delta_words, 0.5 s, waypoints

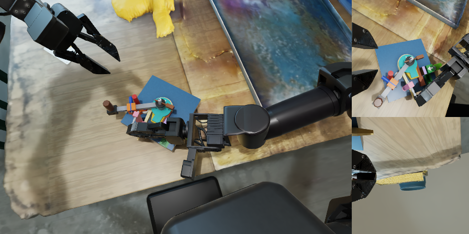R -131 565 145, -97 24 10, -23 -97 13, 13. L -173 435 294, 47 88 -2, -65 33 -68, 37. Camera 709, 0 95 32, 100 0 0

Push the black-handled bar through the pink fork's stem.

R right 2 down 1 away 9 tipaway 0 close 13 L right 0 tipaway 0 open 1
